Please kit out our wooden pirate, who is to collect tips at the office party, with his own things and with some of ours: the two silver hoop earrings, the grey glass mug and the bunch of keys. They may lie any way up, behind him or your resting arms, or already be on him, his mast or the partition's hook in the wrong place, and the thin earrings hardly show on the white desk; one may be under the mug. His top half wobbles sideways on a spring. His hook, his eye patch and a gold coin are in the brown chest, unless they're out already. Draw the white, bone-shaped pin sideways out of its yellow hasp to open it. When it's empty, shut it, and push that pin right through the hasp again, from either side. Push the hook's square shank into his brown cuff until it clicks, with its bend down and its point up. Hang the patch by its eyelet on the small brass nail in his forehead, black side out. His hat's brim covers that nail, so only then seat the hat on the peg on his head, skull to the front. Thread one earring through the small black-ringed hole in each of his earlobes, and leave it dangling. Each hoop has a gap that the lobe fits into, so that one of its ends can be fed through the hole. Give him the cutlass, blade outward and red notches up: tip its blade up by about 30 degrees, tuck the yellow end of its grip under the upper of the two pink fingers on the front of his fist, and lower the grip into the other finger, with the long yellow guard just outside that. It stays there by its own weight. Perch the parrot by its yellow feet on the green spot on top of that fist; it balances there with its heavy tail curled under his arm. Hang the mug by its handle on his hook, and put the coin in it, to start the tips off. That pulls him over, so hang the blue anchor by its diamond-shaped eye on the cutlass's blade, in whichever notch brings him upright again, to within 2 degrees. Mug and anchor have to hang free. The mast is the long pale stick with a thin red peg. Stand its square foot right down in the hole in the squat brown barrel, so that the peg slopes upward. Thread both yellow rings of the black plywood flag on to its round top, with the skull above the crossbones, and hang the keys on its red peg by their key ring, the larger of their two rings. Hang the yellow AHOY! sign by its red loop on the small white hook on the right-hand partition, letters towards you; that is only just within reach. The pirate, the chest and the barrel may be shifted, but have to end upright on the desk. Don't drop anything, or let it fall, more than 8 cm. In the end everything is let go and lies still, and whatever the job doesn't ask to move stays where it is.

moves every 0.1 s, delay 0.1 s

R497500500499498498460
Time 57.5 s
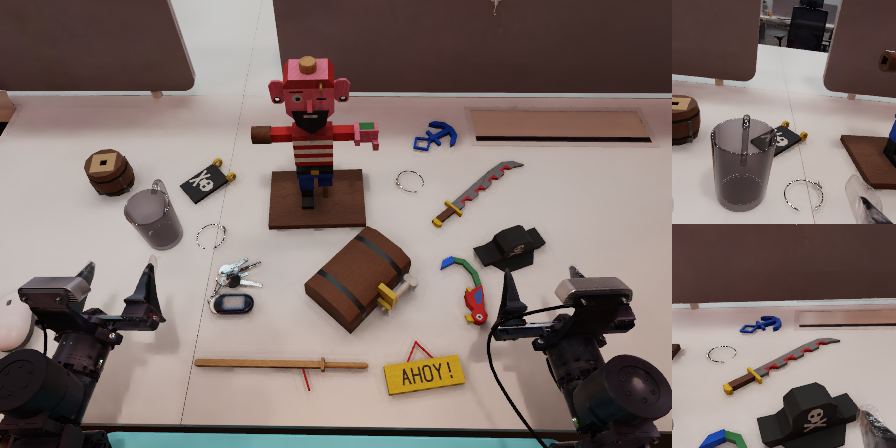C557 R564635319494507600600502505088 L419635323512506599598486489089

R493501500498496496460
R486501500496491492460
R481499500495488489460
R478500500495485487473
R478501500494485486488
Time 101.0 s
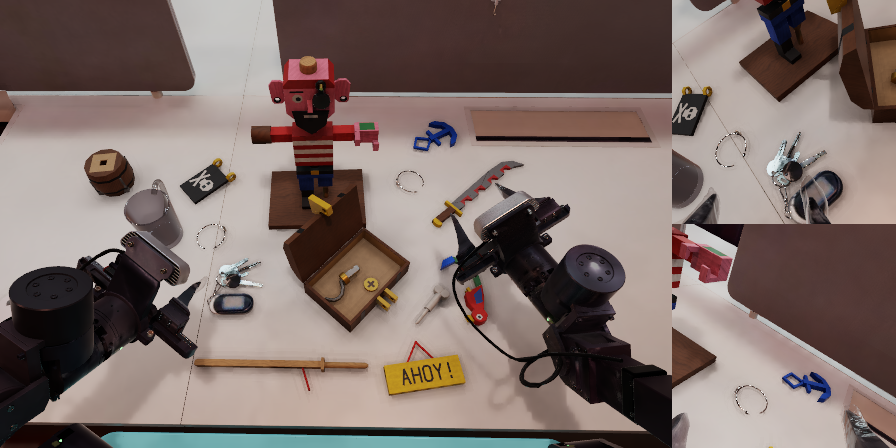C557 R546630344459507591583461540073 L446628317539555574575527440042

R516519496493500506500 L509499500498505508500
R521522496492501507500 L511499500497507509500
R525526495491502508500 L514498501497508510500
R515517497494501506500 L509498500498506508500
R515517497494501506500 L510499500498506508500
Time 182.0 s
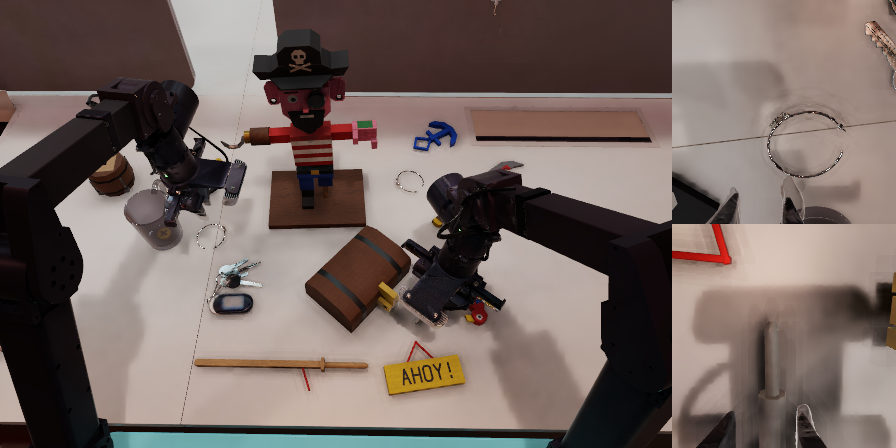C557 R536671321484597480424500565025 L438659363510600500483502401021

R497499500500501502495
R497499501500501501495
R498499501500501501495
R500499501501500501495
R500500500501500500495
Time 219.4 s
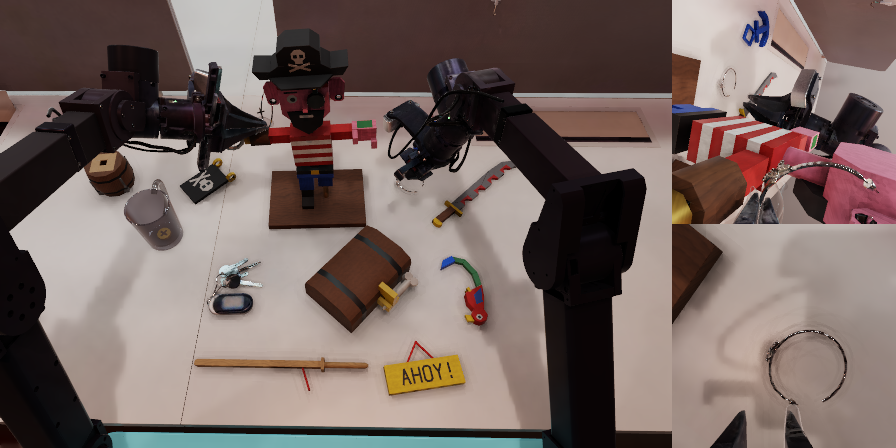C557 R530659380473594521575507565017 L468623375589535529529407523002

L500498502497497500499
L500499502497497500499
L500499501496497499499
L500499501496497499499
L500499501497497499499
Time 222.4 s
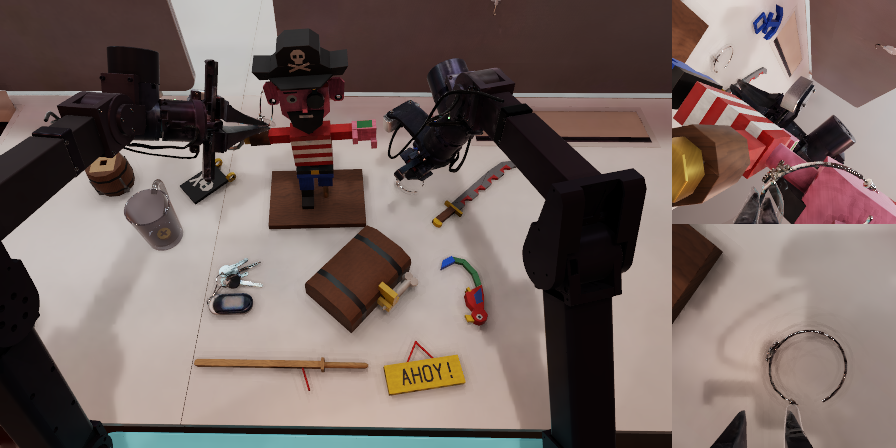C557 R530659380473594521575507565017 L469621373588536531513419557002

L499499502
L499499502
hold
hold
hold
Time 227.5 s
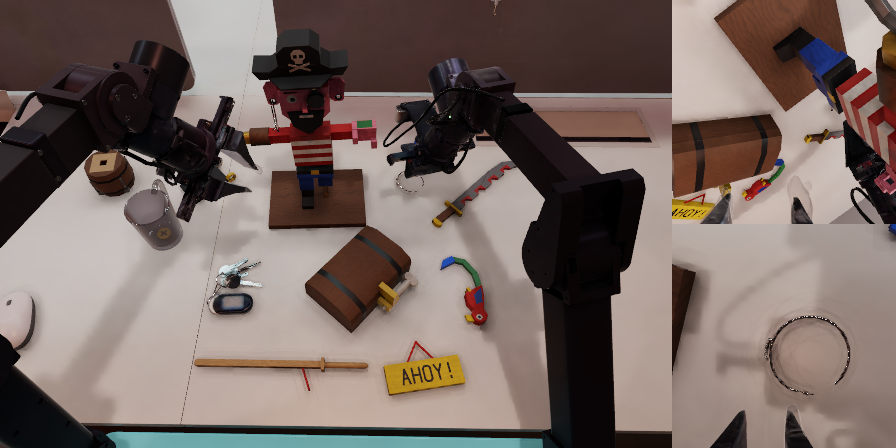C557 R530659380472594520592520534017 L464627347548584524536456583028

R500501500497508502500 L493520477490488520500
R500501500497508502500 L492521477491487520500
R500501500497508502500 L493523476492487520500
R501501499497508502500 L493524477493486521500
R501500499497508503500 L494524476495486521500
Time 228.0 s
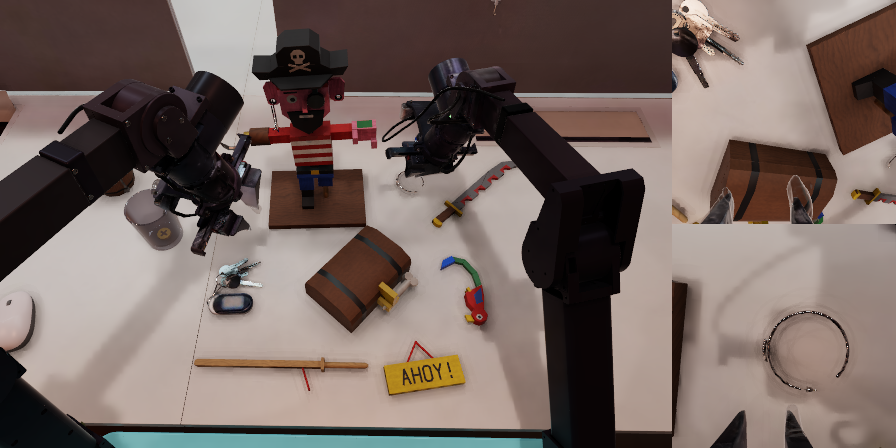C557 R530659380472594520594523523017 L464634337522596517532476591028

R501501499496508503500 L494526475496486522500
R500500500496509503500 L495525474497487521500
R500500500496509502500 L495524474497488520500
R500501499497508502500 L495519479498490517500
R500501499497508502500 L494514485500492514500
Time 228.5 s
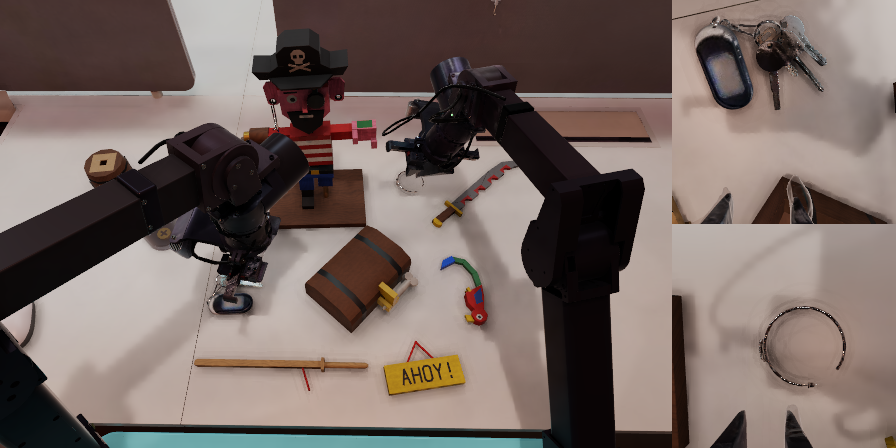C557 R530659380472594519596527510017 L465645324492599511522491597028

R500501499497508502500 L495514483500493514500
R500499500497508502500 L495517478500493515500
R500500500497507502500 L495520472499493517500
R500500499497507502500 L495519469500493518500
R501501499497506502500 L494516472501493517500
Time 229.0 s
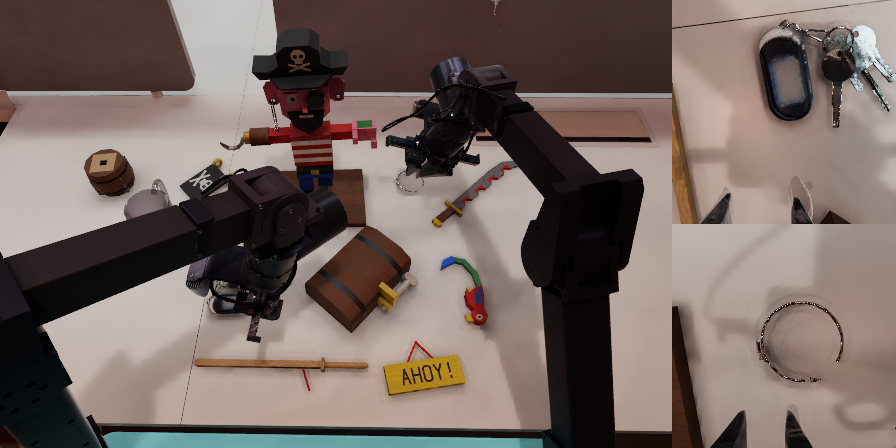C557 R530659380472594519596529498017 L466653313472596507515497599028

R501501499498506502500 L493513475501494515500
R501501499498505502500 L491510479501495514500
R500500500498504502500 L492507481501496513500
R500498501499503501500 L492505485501497511500
R500499500499503501500 L492504489501498510500
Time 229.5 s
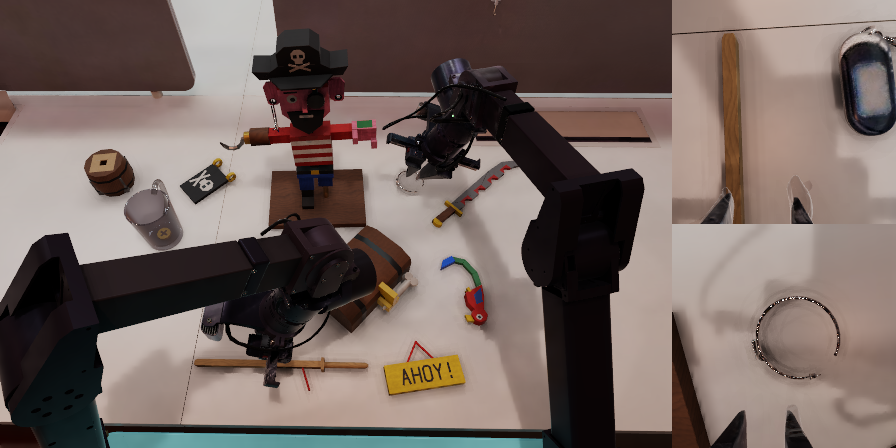C557 R530658380471594518594531490017 L466659300455589503508500600028

R500502499498504501500 L492503491501498509500
R500502499498504501500 L492502492501498508500
R500502499498503501500 L492501492501499507500
R500502499498503501500 L493501493500499507500
R501502499498503501500 L493501494500499506500
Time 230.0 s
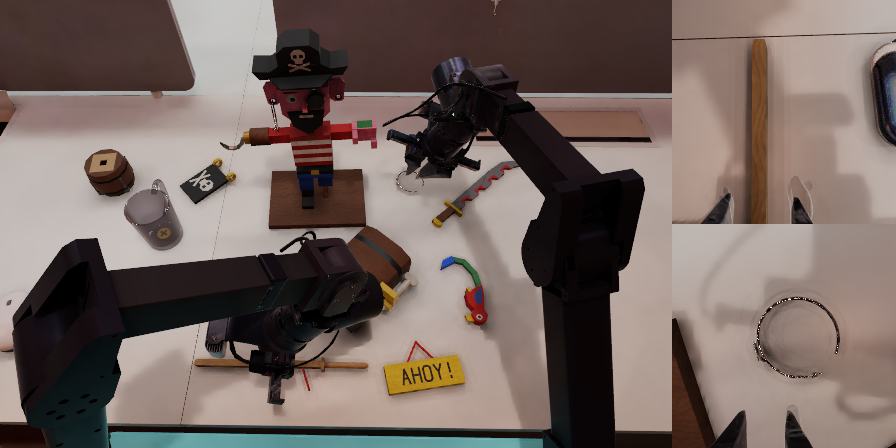C557 R530659380471594518594532485017 L465660296450586502505501600028

R501501499498505501500 L494500497500500505500
R501501499498506502500 L494498498501500504500
R500501499497507502500 L494498499501500504500
R500499500497508502500 L494498500501500504500
R500498501497509502500 L494498500501501504500
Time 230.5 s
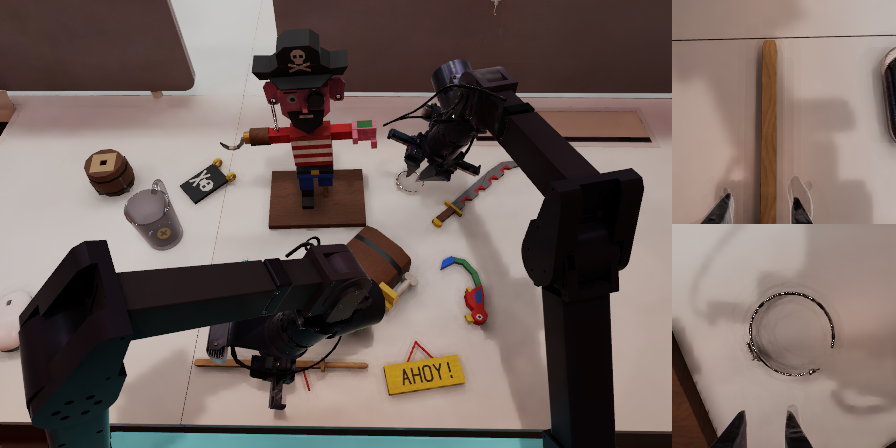C557 R530659380471594517591533475017 L465661295448586501504501600028

R501500500497509502500 L494498500500501504500
R501501499496509502500 L495499501501501503500
R501501499496508502500 L497499501
R501501499497508502500
R500501500497508502500
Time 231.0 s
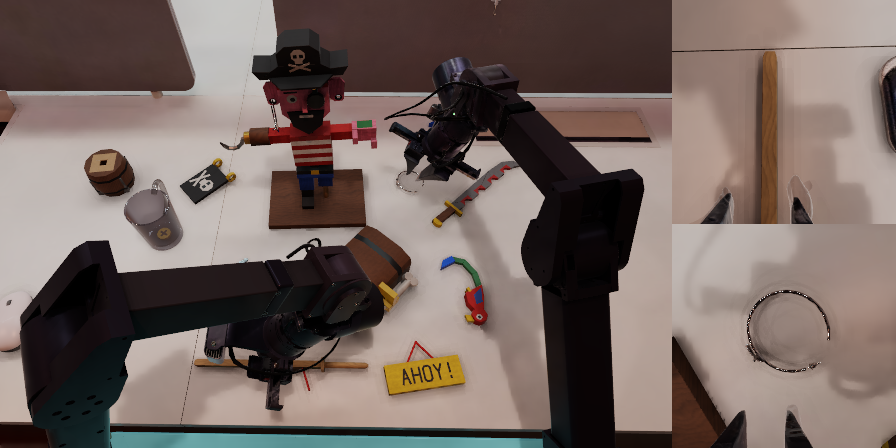C557 R530659380471594517586534462017 L463660295446584502505501600028

R500501500497508502500
R501499500497508502500
R501500500497508502500
R501500500496509502500
R501501499496509502500
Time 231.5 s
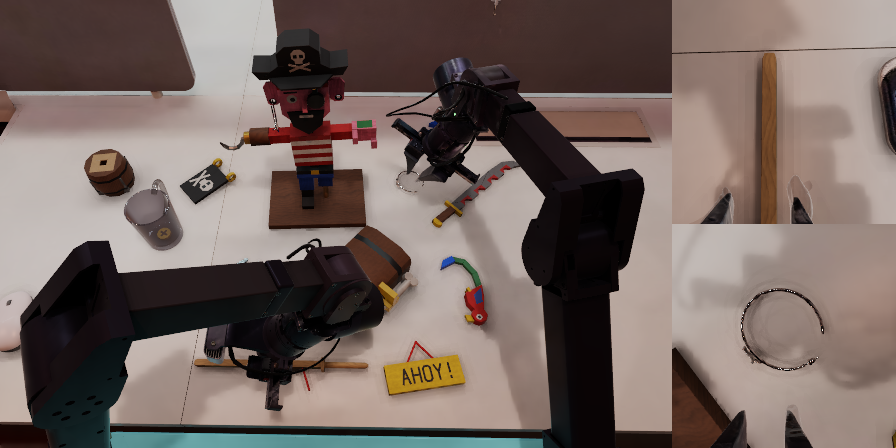C557 R530659380471594517581534452017 L463660295446584502505500600028

R501501499496509502500
R501501499496508502500
R501501499497508502500
R501501499497508502500
R501501500497508502500
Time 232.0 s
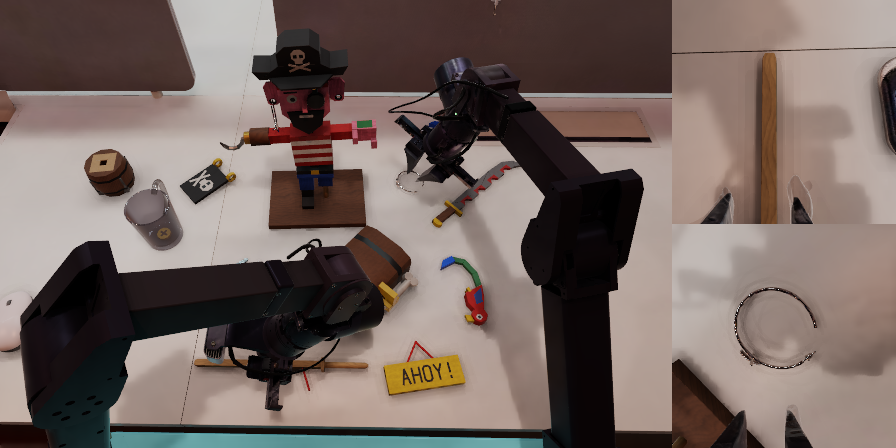C557 R530659379470594516572533439017 L463660295446584502505500600028

R501499500497508502500
R501499500497509502500
R500499500496509502500
R501500500496509502500
R501501499496508502500
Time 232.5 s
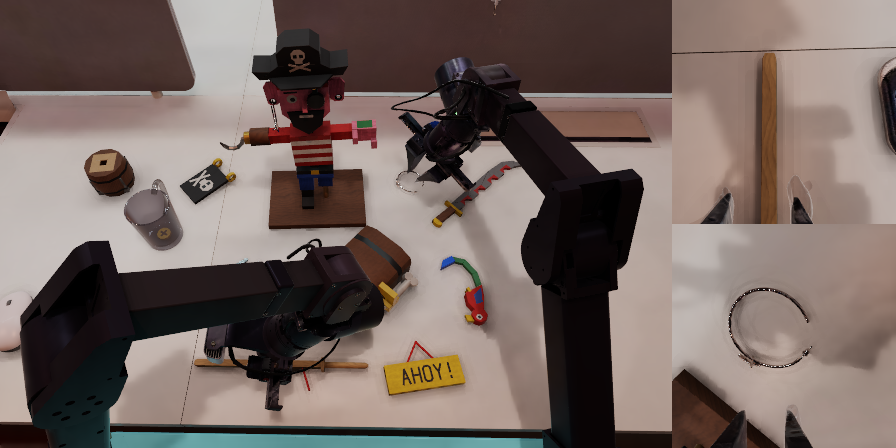C557 R530659380470594516564532430017 L463660295446584502505500600028

R501502499497508502500
R501501499497508502500
R501501499497508502500
R501498500497508502500
R501498500497508502500
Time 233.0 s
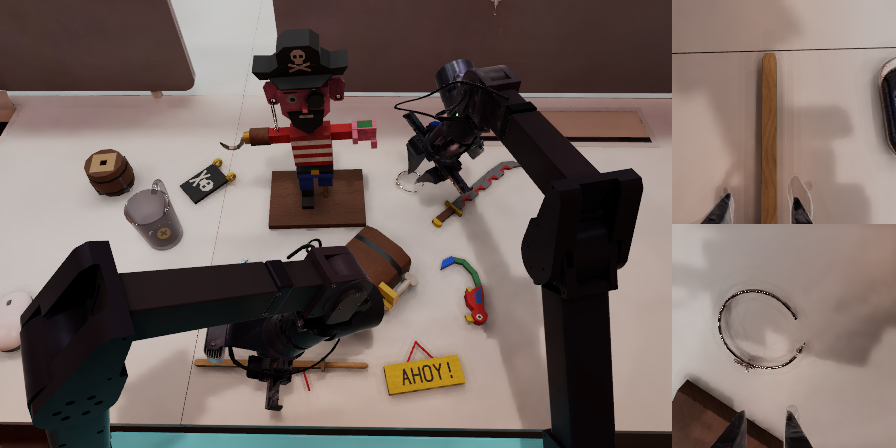C557 R530659380469594515553530421017 L463660295446584502505500600028

R501498500497509502500
R501500499496509501500
R501500499496508501500
R501500499497508501500
R501501499497505501500
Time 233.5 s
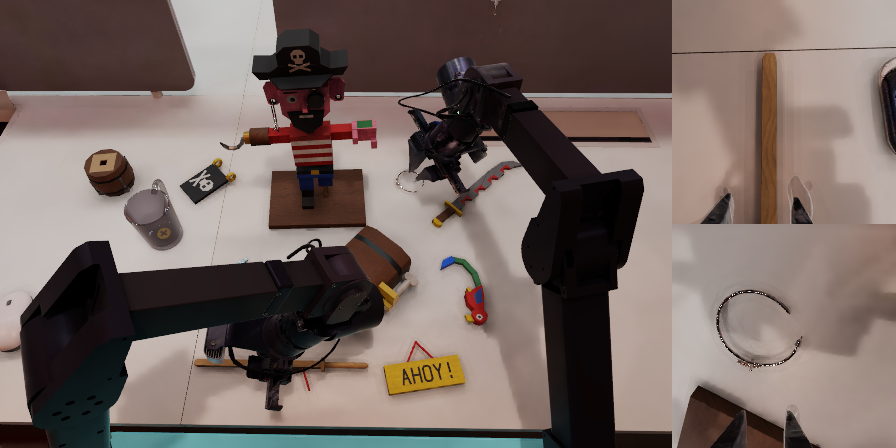C557 R530659380469594514542527414017 L463660295446584502505500600028

R501501499498503500500
hold
R501501499
R501501499
R501501500
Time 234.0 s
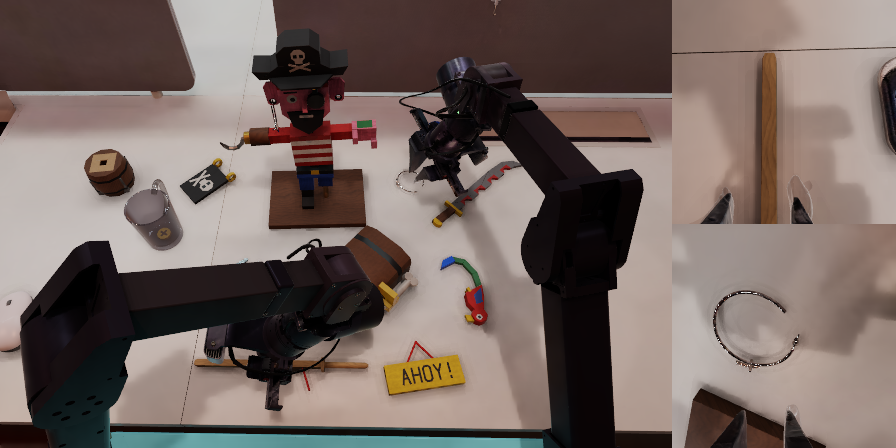C557 R530659380469594514540526412017 L463660295446584502505500600028

R501502500
hold
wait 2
R501501500499502501500
R502500500498505501500 L500501500
R501500500498507502500
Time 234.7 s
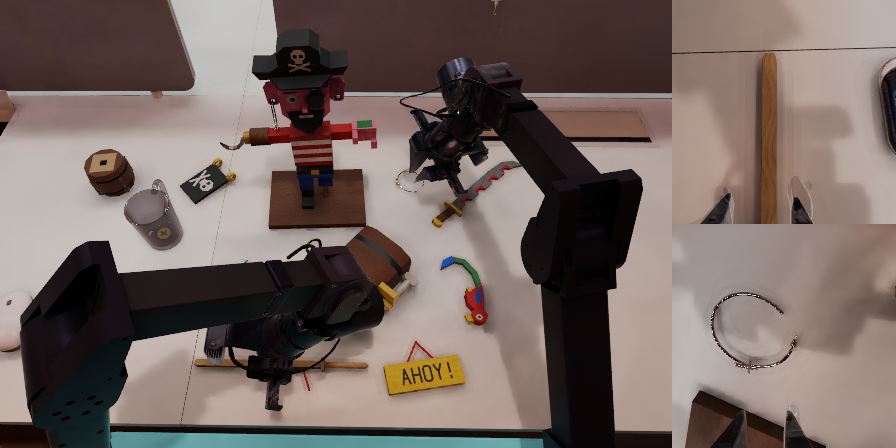C557 R531659380469594514539526411017 L463660295446584502505500600028

R500500499497508502500
R499498500497509502500
R499496501498509502500
R499496501498508502500
R499497501498508502500
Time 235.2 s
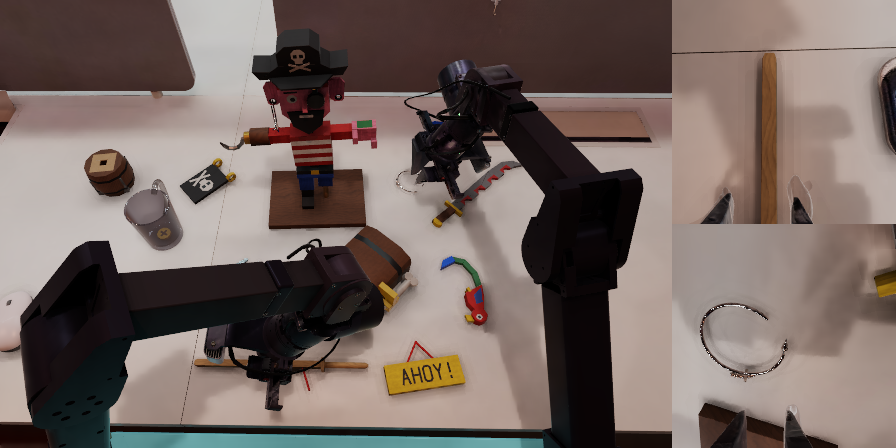C557 R531660380469594513525521406017 L463660295446584502505500600028

R499497500498507502500
R499497500498507502500
R500496500497508502500
R500497500497508503500
R500497500497508503500
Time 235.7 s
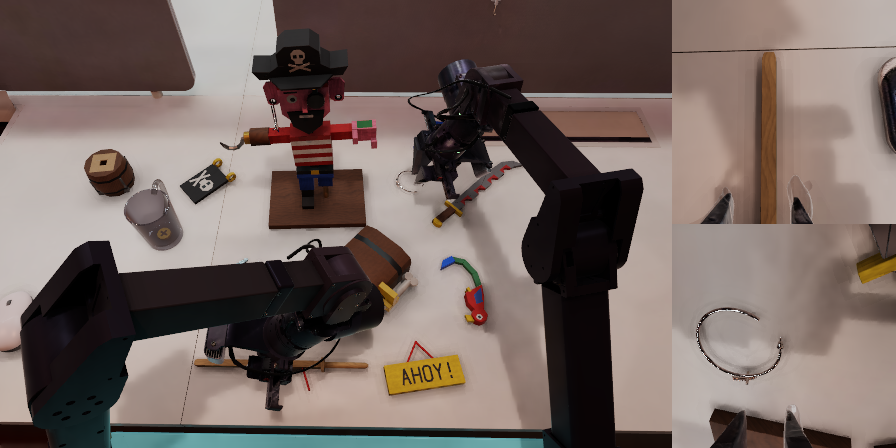C557 R531660380469594513515518403017 L463660295446584502505500600028

R499498500497508503500
R498498500497508503500
R498498500497508502500
R499498500497508502500
R499498500497507502500
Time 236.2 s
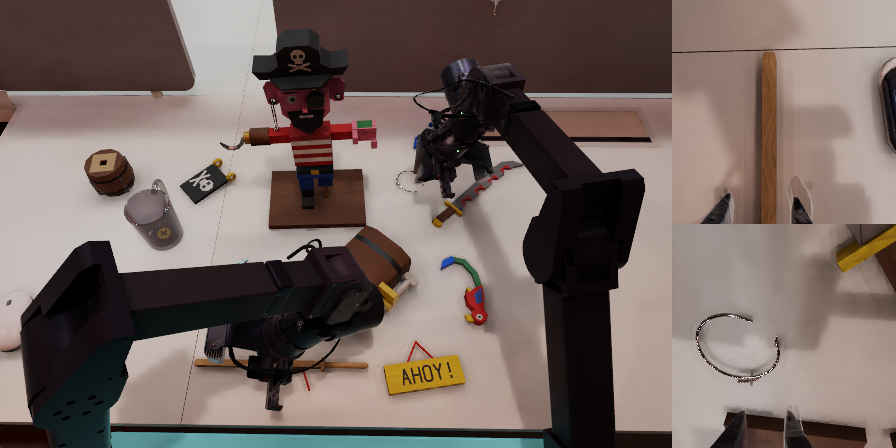C557 R532659380468594513502514401017 L463660295446584502505500600028

R499499500497507502500
R499499500496508503500
R499499499496509503500
R499499499496509503500
R498499499497508502500
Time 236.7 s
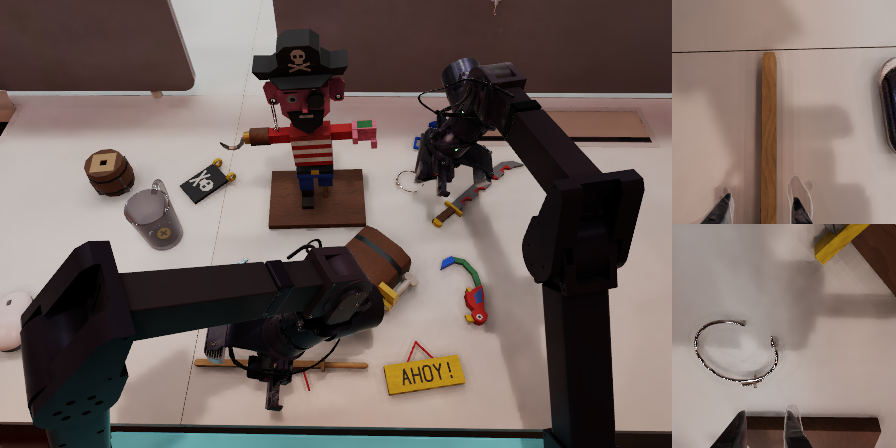C557 R532659380468594512489509401017 L463660295446584502505500600028

R498498499497508502500
R499498500497507502500
R499497500497507502500
R499498500497507503500
R499499499496508503500
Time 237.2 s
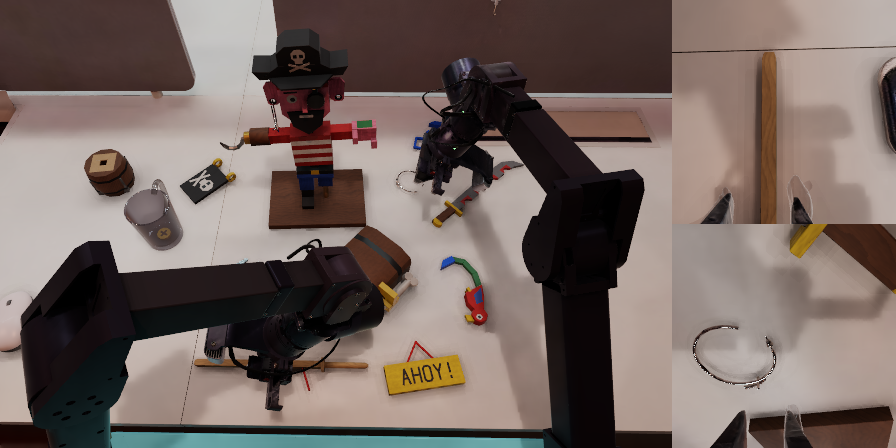C557 R532659380468594512478504403017 L463660295446584502505500600028

R499499499496508503500
R498499499496508502500
R498499500496509502500
R498499499496509502500
R499499499497508502500
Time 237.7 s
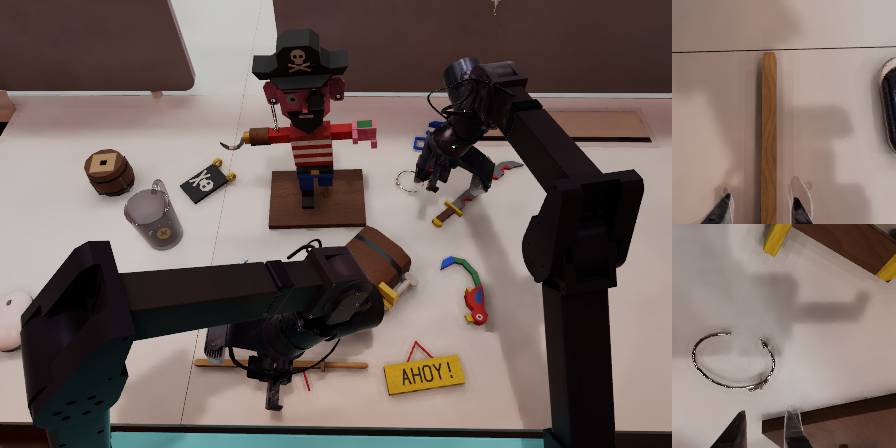C557 R532659380467594511464498407017 L463660295446584502505500600028

R499499499497508502500
R498498499498505502500
R498497500
R498497500
R498497500
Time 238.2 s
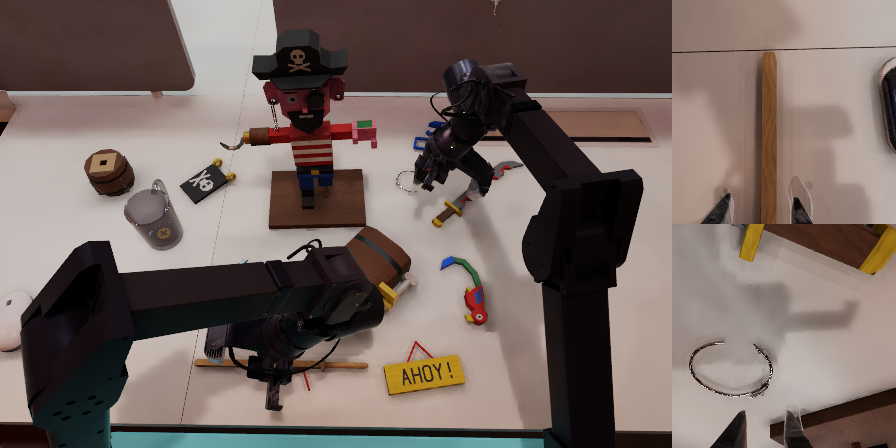C557 R532660380467594510457495410017 L463660295446584502505500600028

R498497500
R498497500
R499497500
R500498500
R500498500
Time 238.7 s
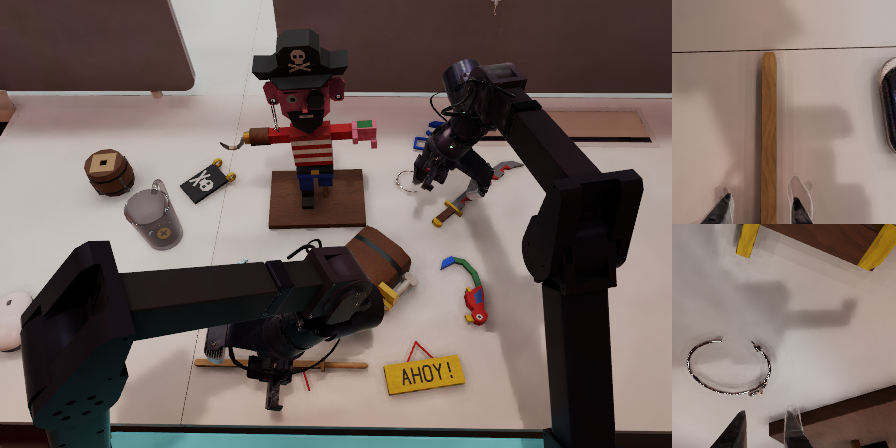C557 R532660380466594510457494410017 L463660295446584502505500600028

hold
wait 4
L496505500
L492510500
L489515501
L488517502501501499500
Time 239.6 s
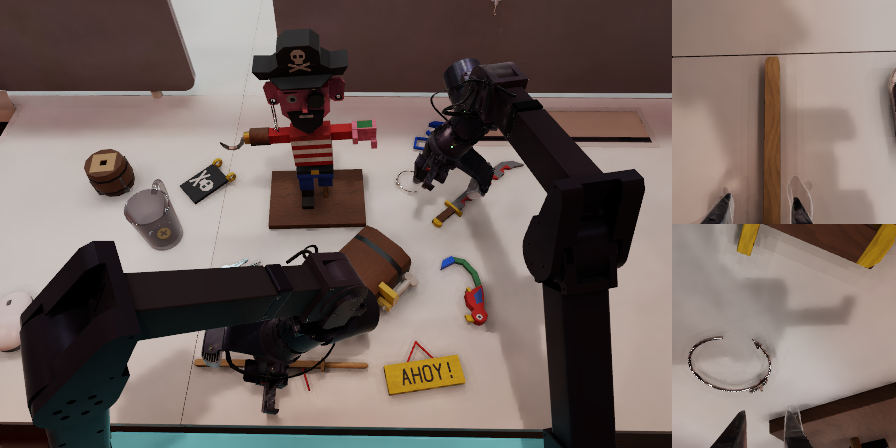C557 R532659380466594510457495410017 L461663295445583502505501600028

L490515502
L493513502
L496509502
L497507502
L499503502
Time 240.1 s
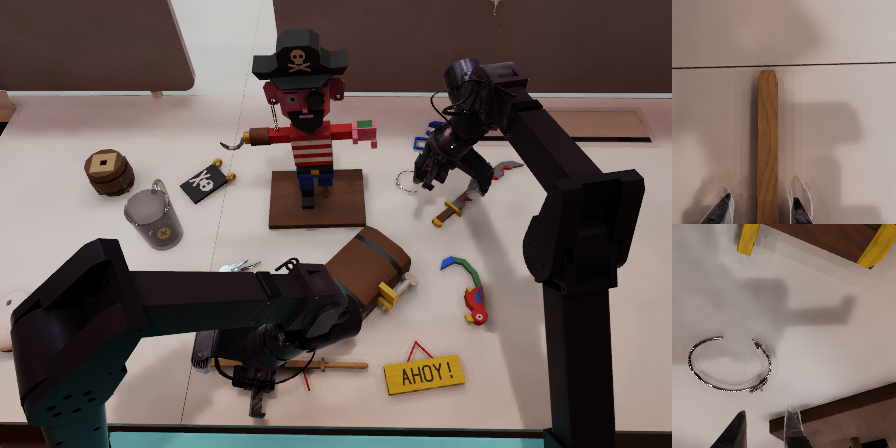C557 R532659380466594510457495410017 L456670295445583503505500600028

hold
L500499501500501500472
L500499501500501500472
L500499501500500500486
L500499500500500500491
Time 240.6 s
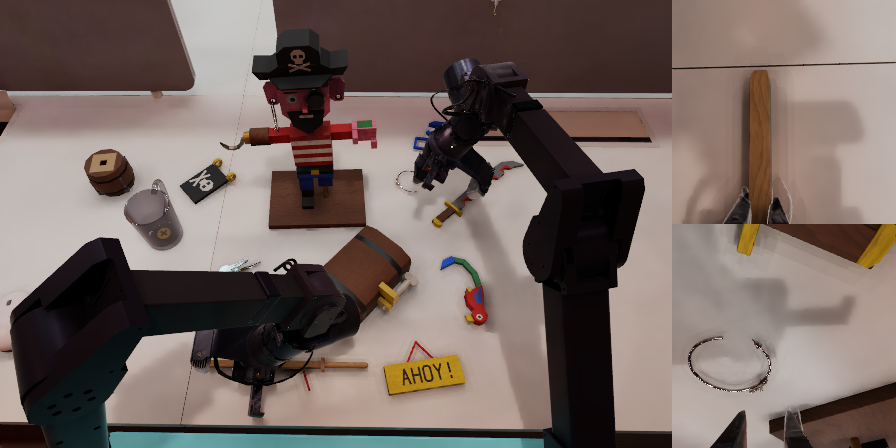C557 R532659380466594510457495410017 L456671295445583503506500600010

L500499500500500500491
L500499500500500500491
L500493500
L500487500
L499479499
L498473499
L498476498
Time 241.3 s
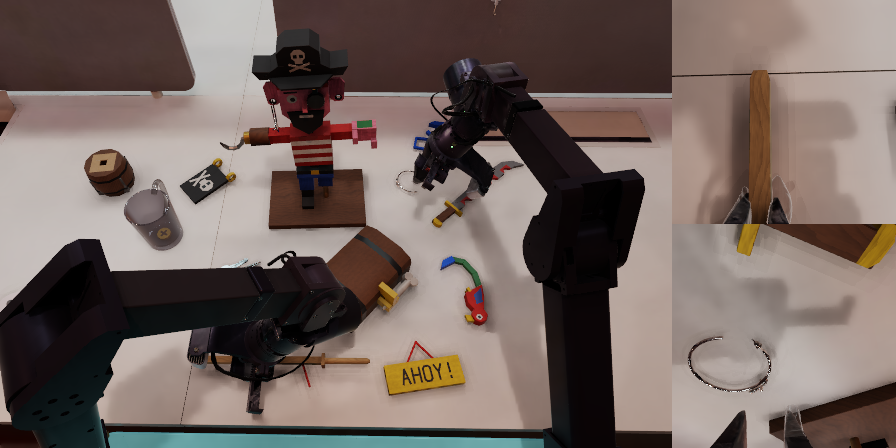C557 R532659380466594510457494410017 L457664296446584504506499600010

L498482498
L499491498
L499496498
hold
hold
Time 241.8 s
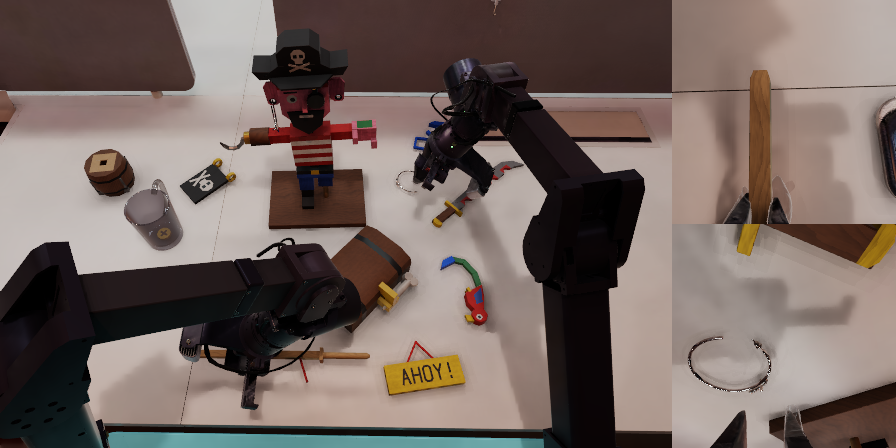C557 R532659380466594510457494410017 L456659295445583503506500600010

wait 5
L497498504502498498491
L493495509504495497491
L487490519507491494491
L482486526510488492491
L488490519508492494491
L488490519507492494491
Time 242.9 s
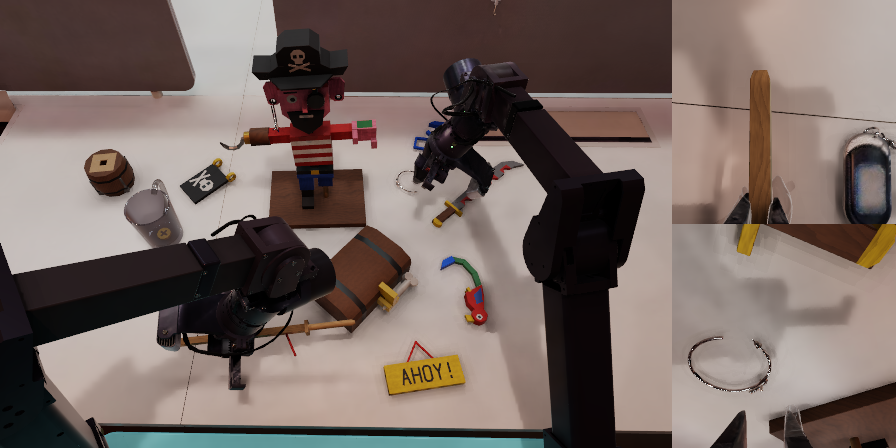C557 R532659380466594510457494410017 L450654302452588504492491599010

L485488523508490492491
L486488521507491493491
L486488521507492493491
L483486525508490491491
L487489521507491493491
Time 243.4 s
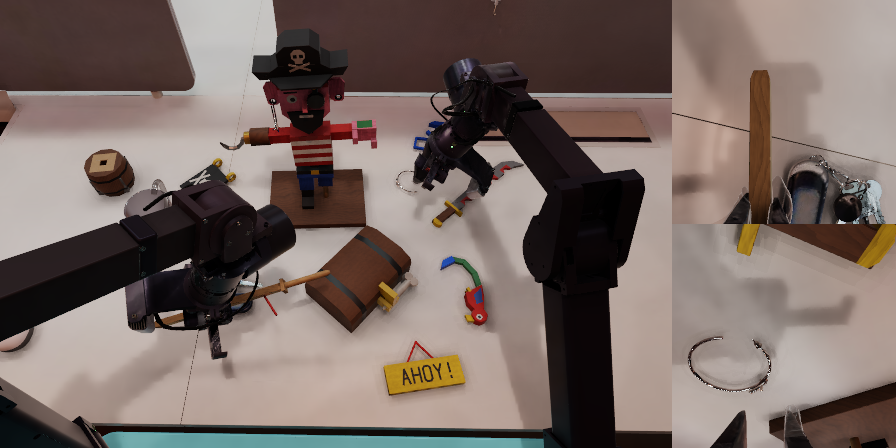C557 R532659380466594510457494410017 L442648311461592506473482595010

L487489521508491493491
L483488524509489491491
L486488521508492493491
L487489521508492493491
L482488524510489492491
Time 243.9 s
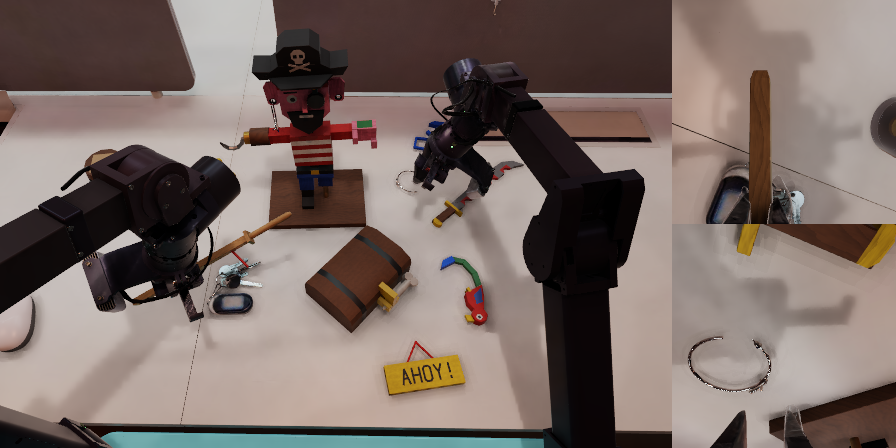C557 R532659380466594510457494410017 L436644318469595510458477588010

L485490521509491493491
L486490522509492493491
L482489526511490492491
L484490523510492495491
L485491524510492495491
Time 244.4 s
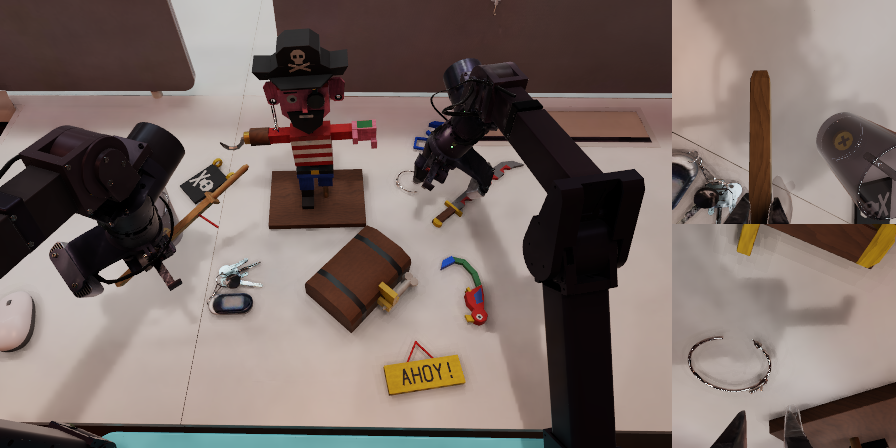C557 R532659380466594510457494410017 L427639327476596517440472575010

L481490527512489493491
L483491524511491494491
L483491525511491495491
L480491529512490494491
L483492526511491495491
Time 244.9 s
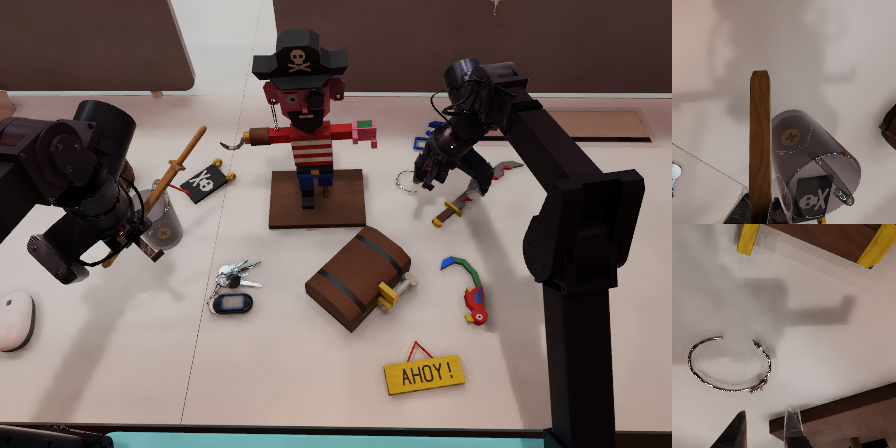C557 R532659380466594510457495410017 L419637335481595526427468560010

L483494527512491495491
L479494531513489494491
L481494527511491495491
L482494529512491495491
L479494533514489494491
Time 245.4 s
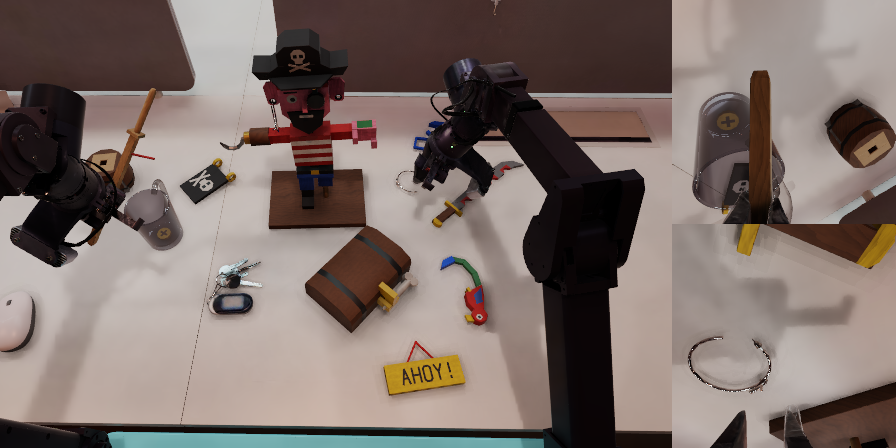C557 R532659380466594510457495410017 L410635345483592536416467543010

L481495529513490495491
L481494530513491495491
L478495534515490494491
L481496530513492495491
L482495531514491495491
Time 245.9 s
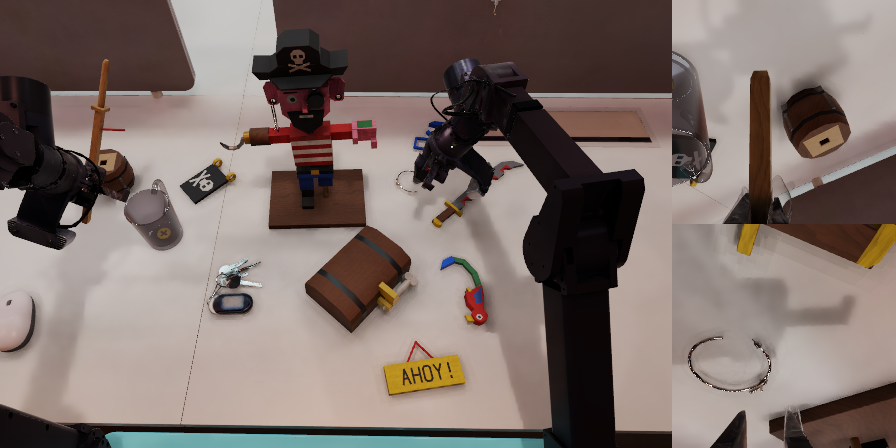C557 R532659380466594510457495410017 L400635356483586548408469524010

L480497535516490493491
L483496530514492495491
L484496531515493494491
L483496536517492492491
L486497529514493494491
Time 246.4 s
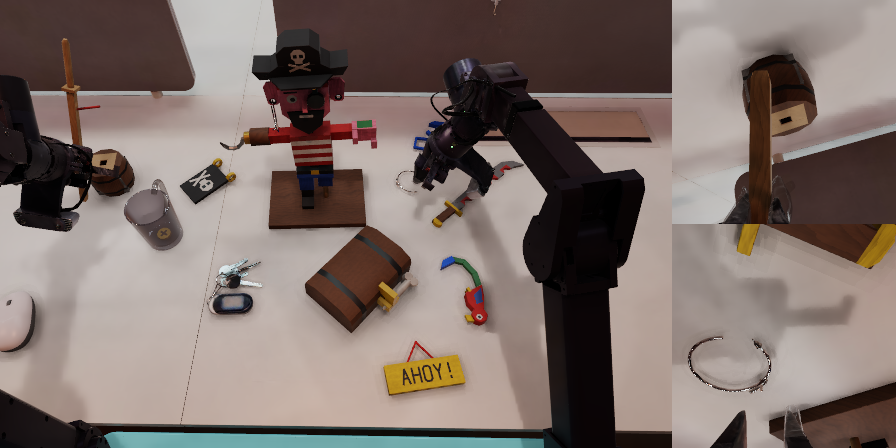C557 R532659380466594510457495410017 L393636368484579560403476506010

L489495527514494495491
L491494529515495494491
L490494529515495494491
L492493526514496494491
L495492523513497495491
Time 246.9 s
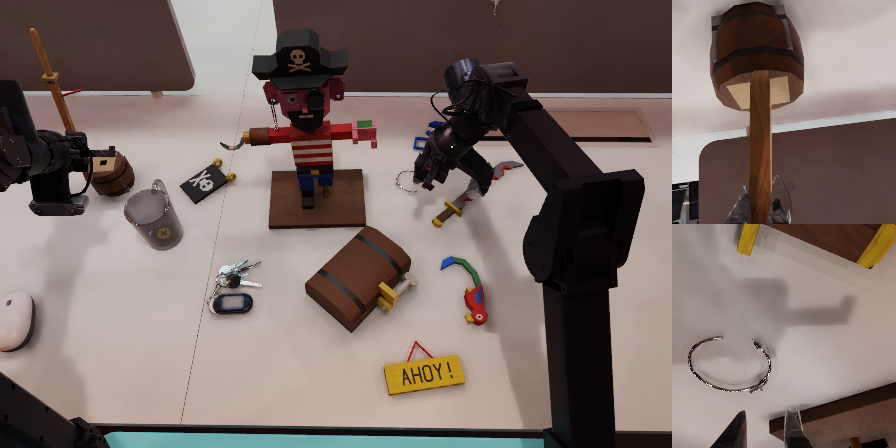C557 R532659380466594510457495410017 L389637380485569571401486492010

L496492520511498496491
L497492517510498497491
L497492515509498497491
L497492513508499498491
L497492512508500498491
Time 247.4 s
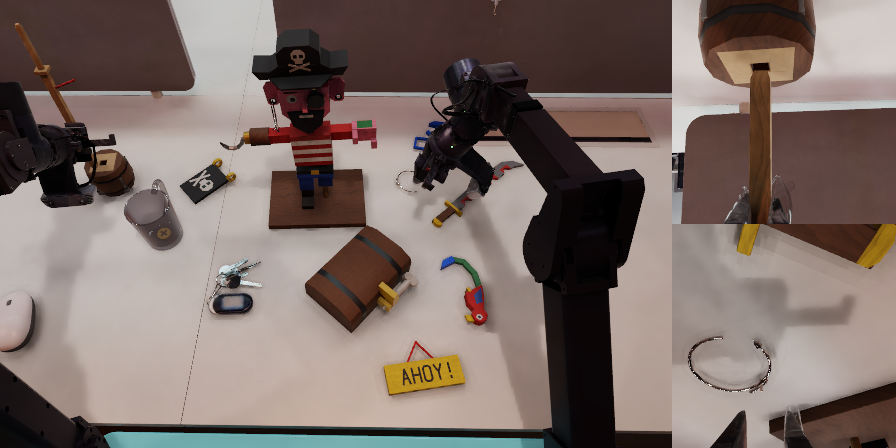C557 R532659380466594510457495410017 L388636385486563577401493488010

L497492513508499498491
L498493513508499498491
L499493511507500499491
L499492508505500499491
L499492507504500500491
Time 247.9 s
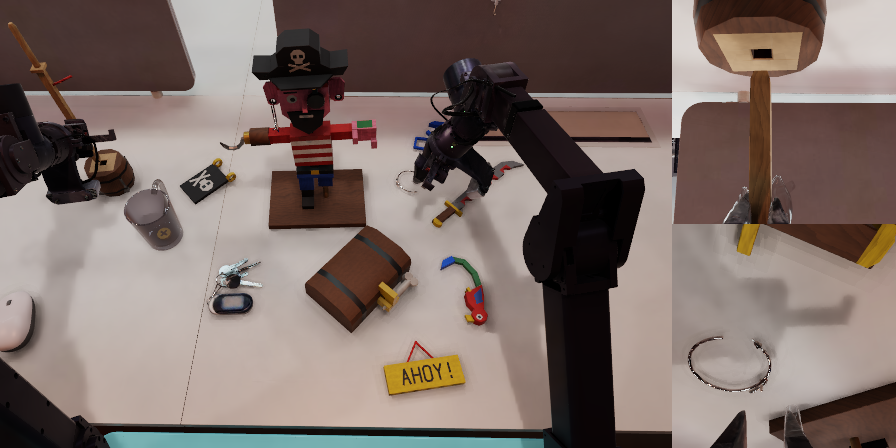C557 R532659380466594510457495410017 L388636387487560579401496486010

L499493506504501500491
L499493506504501501491
L499493506504501501491
L498494505503500501491
L499495503
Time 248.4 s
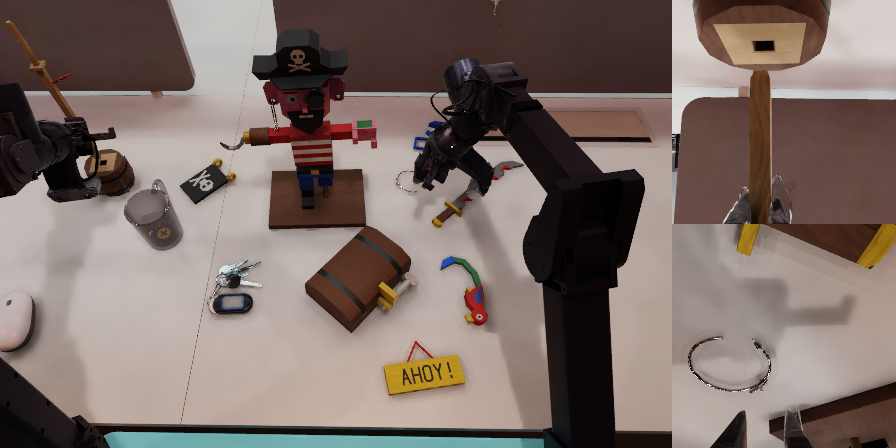C557 R532659380466594510457495410017 L388635388487558581401497487010

L499497502
L499498501
hold
hold
hold
